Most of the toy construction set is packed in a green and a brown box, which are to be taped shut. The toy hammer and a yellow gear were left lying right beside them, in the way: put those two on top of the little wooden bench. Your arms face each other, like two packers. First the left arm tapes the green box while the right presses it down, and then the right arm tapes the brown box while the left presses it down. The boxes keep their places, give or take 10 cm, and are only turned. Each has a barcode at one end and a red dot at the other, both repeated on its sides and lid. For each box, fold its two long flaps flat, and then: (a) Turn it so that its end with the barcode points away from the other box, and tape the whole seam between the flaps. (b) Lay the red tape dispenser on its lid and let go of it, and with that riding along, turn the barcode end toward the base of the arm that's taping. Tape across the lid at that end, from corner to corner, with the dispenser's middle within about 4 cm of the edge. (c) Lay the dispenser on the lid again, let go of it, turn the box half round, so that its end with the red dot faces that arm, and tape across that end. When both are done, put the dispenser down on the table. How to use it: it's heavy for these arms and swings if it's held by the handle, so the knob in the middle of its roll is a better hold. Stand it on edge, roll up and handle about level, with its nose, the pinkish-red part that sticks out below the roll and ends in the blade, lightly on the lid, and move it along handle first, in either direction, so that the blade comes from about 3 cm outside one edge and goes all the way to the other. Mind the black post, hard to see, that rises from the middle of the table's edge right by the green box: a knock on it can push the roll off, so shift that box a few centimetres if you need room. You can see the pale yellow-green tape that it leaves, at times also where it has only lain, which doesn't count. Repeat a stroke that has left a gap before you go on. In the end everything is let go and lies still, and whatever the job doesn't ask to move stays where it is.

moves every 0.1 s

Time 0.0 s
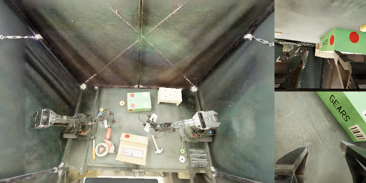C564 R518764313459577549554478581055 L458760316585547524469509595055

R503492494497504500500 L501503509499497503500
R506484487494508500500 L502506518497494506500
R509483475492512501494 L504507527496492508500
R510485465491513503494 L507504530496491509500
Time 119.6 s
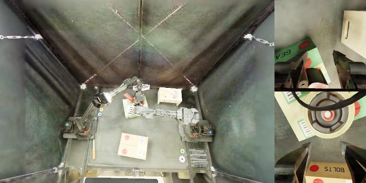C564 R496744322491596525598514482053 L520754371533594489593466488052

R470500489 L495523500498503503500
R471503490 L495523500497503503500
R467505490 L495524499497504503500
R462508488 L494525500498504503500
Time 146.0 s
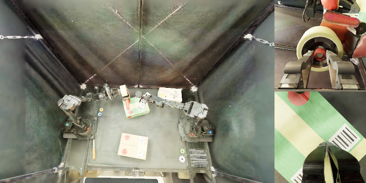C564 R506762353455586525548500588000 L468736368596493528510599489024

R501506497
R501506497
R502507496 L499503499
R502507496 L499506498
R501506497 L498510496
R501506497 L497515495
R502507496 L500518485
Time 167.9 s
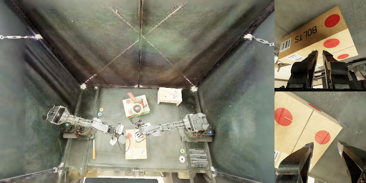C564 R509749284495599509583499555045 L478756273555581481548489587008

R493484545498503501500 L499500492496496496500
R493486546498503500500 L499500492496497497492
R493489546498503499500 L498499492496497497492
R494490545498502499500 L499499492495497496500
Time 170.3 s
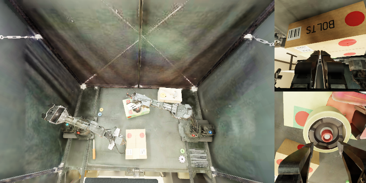C564 R501743330501600500587499550045 L477756264566571475536500593000

R502496505
R502495505
R501495504
R501495503
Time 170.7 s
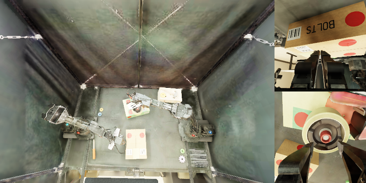C564 R502743331501600500587499549045 L477756264566570474536500593000

R501496502
R501496501
R500496500
R500496500
R500497500
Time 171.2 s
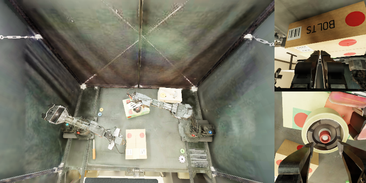C564 R502743331500600500587499549045 L477756264566570474536500593000

R500498500
hold
hold
hold
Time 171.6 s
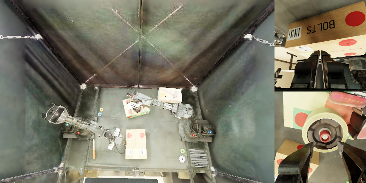C564 R502742331500600500587500549045 L477756264566570474536500593000

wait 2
R501504499
R501507499
R501512499499501499495
R502514499499501499495
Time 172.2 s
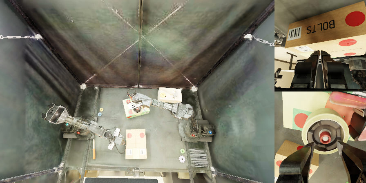C564 R502744331500600501587500549042 L477756264566570474536500593000

R502512500
R501511500499500499495
R501510500499500499495
R501511499
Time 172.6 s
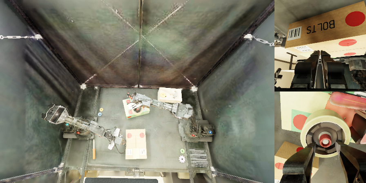C564 R502746331499600500587500549036 L477756264566570474536500593000

R502511500
R502511500
R502513500
R501510499
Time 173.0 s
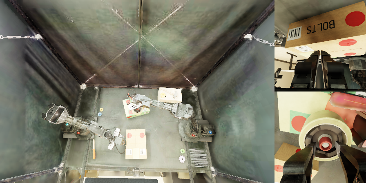C564 R502749331499600500587500549036 L477756264566570474536500593000

R501506499
R501505499
R502505499
R502505499
R501504499
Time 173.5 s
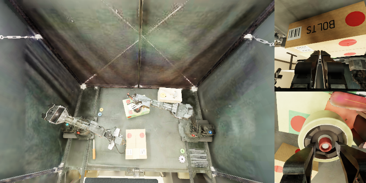C564 R502750331500600500587500549036 L477756264566570474536500593000

R500503499500501499464
R500503500500501500464
R500503500500500500478
R500503500500500499478
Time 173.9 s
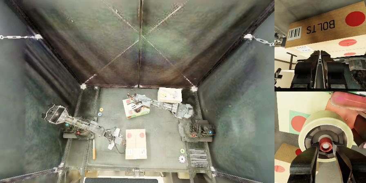C564 R502750331499600500587500549023 L477756264566570474536500593000

R500502500500500499478
R501503500
R500503500
R500503500
R501503500
R500502500
R500502500
R500502500
R500502500
R500502500
R500503500
R500503500
R500503500
R500503500
R500503500
R500494499496500497490
R500486499491500495490
R501474499486501495490
R501462499482501498490
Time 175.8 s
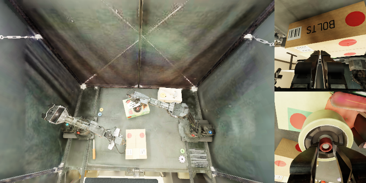C564 R502747331507599488588499548024 L477756264566570474536500593000

R499454498482501506490
R497449498483501513490
R497450494483501516490
R497450489482499517490
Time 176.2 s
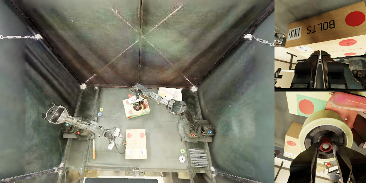C564 R502738330500594466588516544024 L477756264566570474536500593000

R498452477485497521490
R499451466489497524490
R501458458493498526490
R501466452496498526490
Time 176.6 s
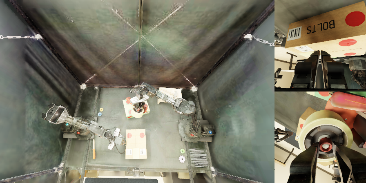C564 R503730321482587454582539541023 L477756264566570474536500593000

R500473459498499521490
R499476457499500522490
R499478455499502524490
R499478465500502520490
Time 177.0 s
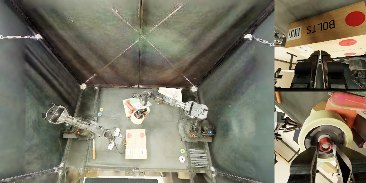C564 R503730310467582453574554540023 L477756264566570474536500593000

R499478468503504520490
R499480469505507522490
R498479469507510524490
R498479469508511523490
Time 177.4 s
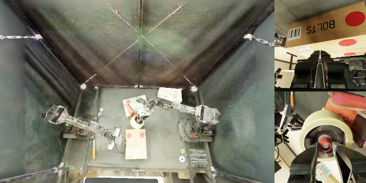C564 R504729299446575462565566537023 L477756264566570474536500593000

R497480469508512523490
R498481469507513523490
R498481467506513524490
R499482465505513524490
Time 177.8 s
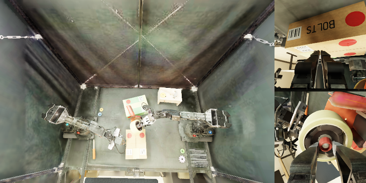C564 R504728289426563478555576533023 L477756264566570474536500593000

R499481462502512523490
R500481459501509523490
R500482469501505518490
R500482470499502517490
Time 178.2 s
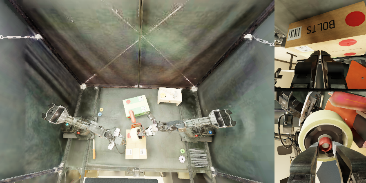C564 R504727275413548486543586528023 L477756264566570474536500593000

R500482468498501516490
R500482462496501518490
R500483470497500514490
R500487469497500513490
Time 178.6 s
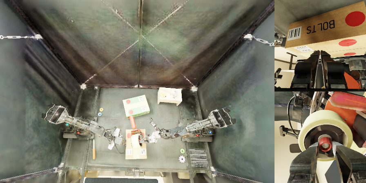C564 R505725264408535484531592523023 L477756264566570474536500593000

R499491468497501512490
R500491461496502514490
R501491468498500511490
R501491468498501511490 L501500499
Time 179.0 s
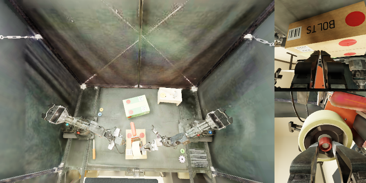C564 R506724251404523483520596518023 L477756264566570474536500593000

R500491468497502512490 L503499498
R500490462496503515490 L504499497
R501489468498501512490 L504499497
R500489467498503513490 L511500492
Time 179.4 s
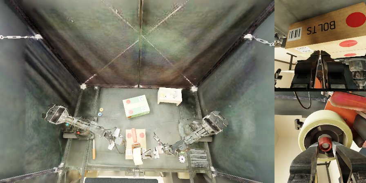C564 R507726242402514484512598514023 L477757264566571474536500593000

R498490466498505514490 L518503488500501499500
R498492463497506515490 L521504485
R501490469498502512490 L516501488
R501495479500503510490 L510501493
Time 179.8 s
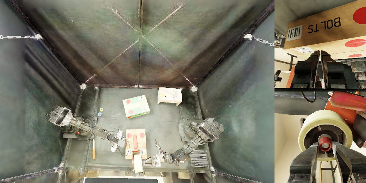C564 R507728231401504489503599511023 L481759260565571474536500593000

R498500488501505509490 L507503496
R498503491501506509490 L506503497
R499500489501505508490 L505502497
R501497489501503508490 L504502497
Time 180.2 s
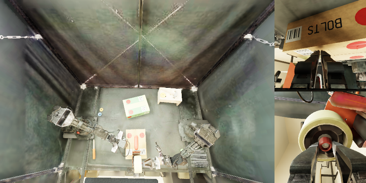C564 R507734229400499496499599513023 L482761260566571474536500593000

R500495491500502507490 L503504499
R500494494500501506490 L502504499
R500494495500500505490 L500505500
R500492496500500504490 L498506500
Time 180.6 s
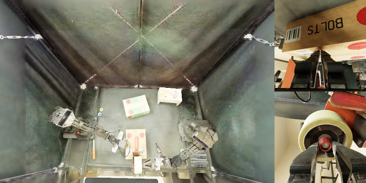C564 R507737228400497498497599513023 L483761259567570474537500593000

R500492495500499504490 L496508501
R500493495500499504490 L496509502
R500492495500499505490 L497507501
R500489495500499505490 L497507502
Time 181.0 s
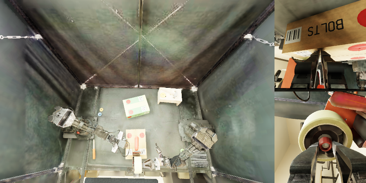C564 R507739228400497498496599512023 L483762259567569473537500593000

R500488496501499504490 L496507502
R500489496501500503490 L496507502
R500489496501500504490 L496507502
R500489496501499504490 L496507502
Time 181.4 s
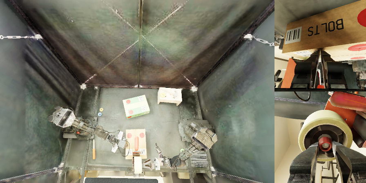C564 R507738228400496498496599513023 L483762259568569473537500593000

R500490497500499503490 L497507502
R500491497 L497506502
R500493498 L498505501
R501494498 L497505502
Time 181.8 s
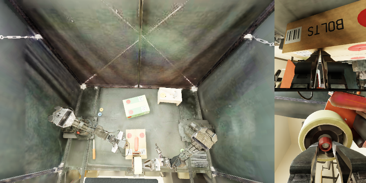C564 R506737227400494497494599513023 L483762259568569473537500593000

R501494499 L497505502
R501496499 L497505502
R500496500 L497505502
R500497501 L497505502
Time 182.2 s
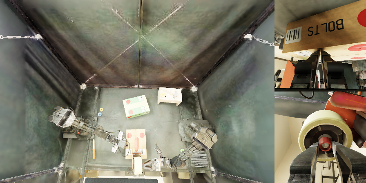C564 R507737227400494497494599513023 L483762259568569473537500593000

R500497501 L497505502
R500498501 L497505502
L497505502
L497505502
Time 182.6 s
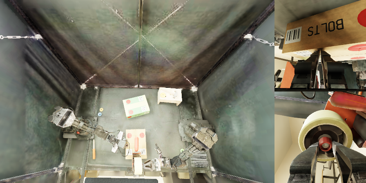C564 R507736227400493497493599513023 L483762259568569473537500593000

L497505502
R500503501 L497505502
R500506503 L497505502
R500511505 L497505502
R499517506 L497505502
R499520517 L497505502
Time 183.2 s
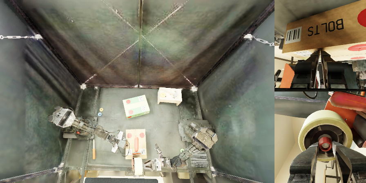C564 R507735226400491496491599511023 L483762259568569473537500593000

R499523527503502498490 L497505502
R498520540503502498490 L497505502
R497516547502502498490 L497505502
R498511543501502498490 L497505502
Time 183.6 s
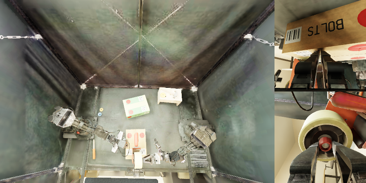C564 R507738236401490495490599511023 L483762259568569473537500593000

R498511547502503497490 L497505502
R499511548502502497490 L497505502
R499511544501502497490 L497505502
R499512546501502496490 L497505502
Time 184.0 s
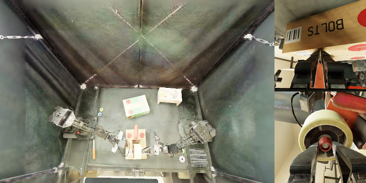C564 R506738248401490496490599512023 L483762259568569473537500593000

R500512547501502496490 L497505502
R501512543501502496490 L497505502
R501512545501502497490 L497505502
R501512545501502497490 L497505502
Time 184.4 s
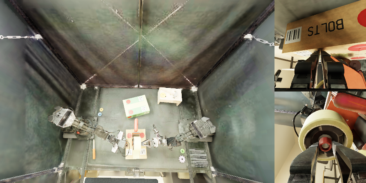C564 R505738260401490495490599512023 L483762259568569473537500593000

R501512542501502496490 L497505502
R501511546501503496490 L497505502
R501511548500503496490 L497505502
R502511543500503497490 L497505502
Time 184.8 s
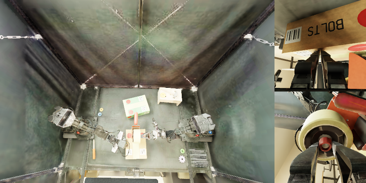C564 R505738275401490495490599513023 L483762259568569473537500593000

R502509541500503497490 L497505502
R502508536499502497490 L497505502
R502507534499502496490 L497505502
R502506530499502497490 L497505502
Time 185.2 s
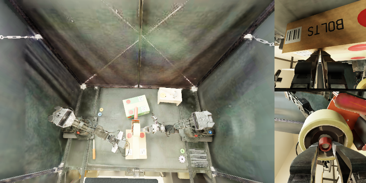C564 R504737286401491496490599514023 L483762259568569473537500593000

R503507522499502497490 L497505502
R503507518499502497490 L497505502
R503508516499502497490 L497505502
R502507516499502497490 L497505502
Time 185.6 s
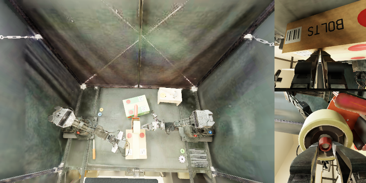C564 R505737289401491495491599514023 L483762259568569473537500593000

R502507517498503498490 L497505502
R501507518498503498490 L497505502
R502507516498503498490 L497505502
R501507516498503498490 L497505502
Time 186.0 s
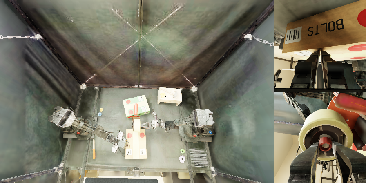C564 R505737292400492495491599514023 L483762259568569473537500593000

R501506514498503498490 L497505502
R501506511498503498490 L497505502
R501506509498503498490 L497505502
R501506508499503498490 L497505502
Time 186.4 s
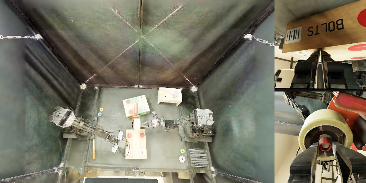C564 R505737294400492495491599514023 L483762259568569473537500593000

R500506508498503498490 L497505502
R500506508498503498490 L497505502
R501505507499503499490 L497505502
R501505505 L497505502
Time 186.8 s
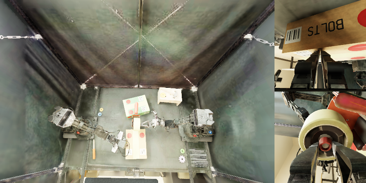C564 R505738295400492496492599513023 L483762259568569473537500593000

R500504502 L497505502
R500505501 L497505502
R500505500 L497505502
R500504500 L497505502
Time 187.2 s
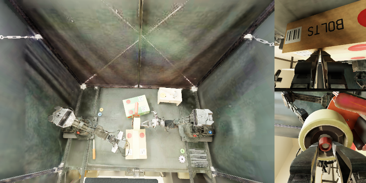C564 R505738296400493497492599513023 L483762259568569473537500593000

R501502500 L497505502
L497505502
L497505502
L498505501
L497505502
R499489499499499499490 L497501502
R499477498498499498490 L497497502
